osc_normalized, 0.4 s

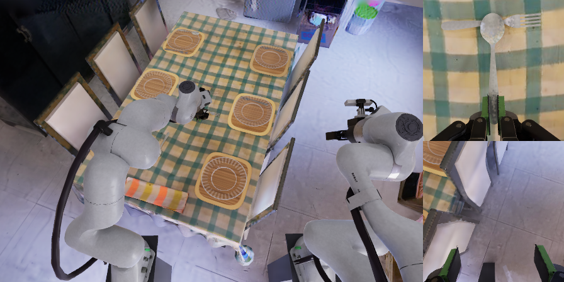R 349 -440 400, 48 0 -88, 3 -100 2, 88. L 662 109 89, 23 -8 -97, -36 -93 -1, 11. Camera -150 35 1225, 51 0 -86, -1 -100 -1

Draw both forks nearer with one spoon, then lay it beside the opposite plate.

[0.000, 0.000, 0.000, 0.000, 0.000, 0.000, -1.00, -0.348, 0.113, 0.037, 0.039, 0.077, -0.007, 1.00]
